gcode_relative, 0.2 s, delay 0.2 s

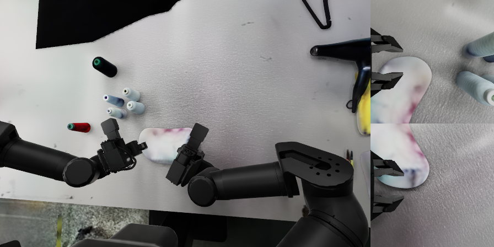R 238 -119 67, 14 -6 -99, -44 -90 -1, 45. L 239 113 65, 4 2 -100, 45 -89 0, 46. Camera 296 -200 792, 7 16 -98, 1 -99 -16

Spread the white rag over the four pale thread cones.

T1 G91 G1 X0.5 Y1.1 Z-6.0 A0.0 B0.0 C0.0 S33.7
T2 G91 G1 X-0.4 Y2.2 Z-6.1 A0.0 B0.0 C0.5 S34.8
